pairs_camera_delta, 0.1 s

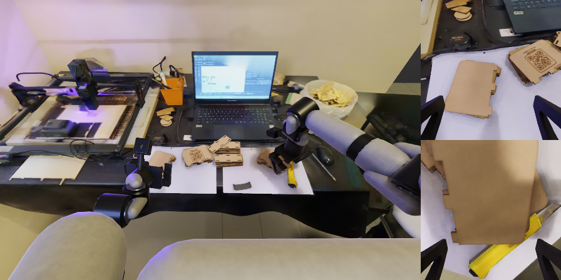R 267 90 732, 1 70 72, 86 -37 34, 89. L -170 76 658, 15 -27 95, 99 12 -12, 89. Base. Camera 624, 0 -70 -72

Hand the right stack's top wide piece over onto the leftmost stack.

R: position x=+2 y=+5 z=+5 rotation rx=+0.0 ry=+0.7 rz=-0.2 | L: position x=+0 y=+0 z=+0 rotation rx=+0.0 ry=-0.1 rz=+0.0 grip=-1 | base forward=+0 left=+0 turn_left=+0.0
